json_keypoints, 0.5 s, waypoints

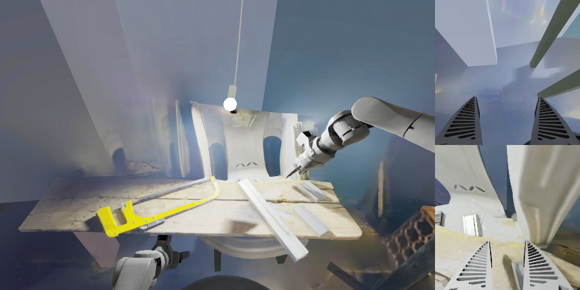R 614 -320 53, 40 9 -91, 25 -97 1, 68. L 431 216 -248, 51 -3 -86, -2 -100 2, 119. Base. Camera 38 23 592, 84 -1 -55, -1 -100 0
{"right": {"points": [566.2, -331.5, 162.8, 603.1, -277.7, 52.9, 625.5, -362.9, 54.0]}, "left": {"points": [370.3, 218.9, -144.9, 429.8, 146.0, -246.8, 432.6, 285.1, -249.6]}, "base": [0.0, 0.0, 0.000]}

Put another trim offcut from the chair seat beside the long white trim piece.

{"right": {"points": [565.6, -321.8, 164.1, 602.5, -267.7, 54.2, 625.0, -353.3, 55.3]}, "left": {"points": [370.1, 219.1, -145.4, 429.5, 146.2, -247.3, 432.3, 285.4, -250.2]}, "base": [0.0, -0.1, 0.000]}
